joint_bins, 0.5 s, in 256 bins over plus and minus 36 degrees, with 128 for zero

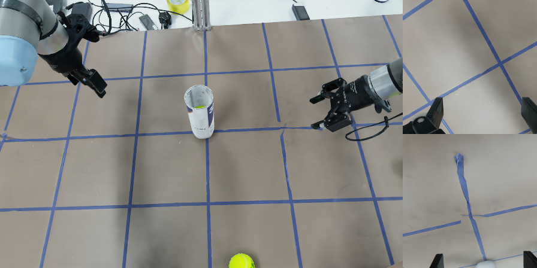R joints 64 -73 110 -111 -55 71, 543 -316 109, 2 62 -78, -98 17 11, 87. L joints -84 -103 -92 -74 90 36, 587 299 233, 0 -1 -100, -49 -87 0, 87. Camera 187 -29 799, 41 5 -91, -2 -100 -6

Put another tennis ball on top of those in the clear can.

91 110 150 96 75 157 255 128 128 128 128 128 128 255
